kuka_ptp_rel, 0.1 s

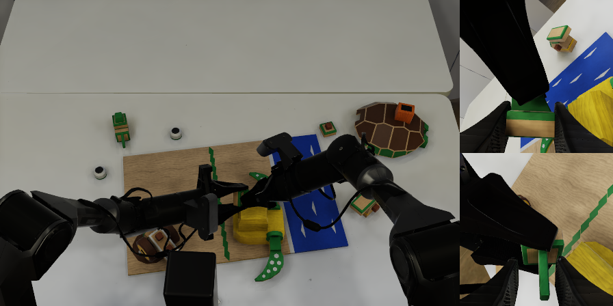R joints 18 102 -66 55 55 -55, 309 -43 164, 3 73 -69, 68 -52 -52, 25. L joints -32 105 -43 45 -49 33, 316 -21 150, 40 -88 -27, -61 -4 -79, 31. Camera -239 -34 1082, 58 3 -82, 6 -100 0

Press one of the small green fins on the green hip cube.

R: PTP_REL {A1 -0.04, A2 -0.15, A3 -0.22, A4 -0.24, A5 0.25, A6 0.29}
R: GRIP(21.4)
L: GRIP(0.0)
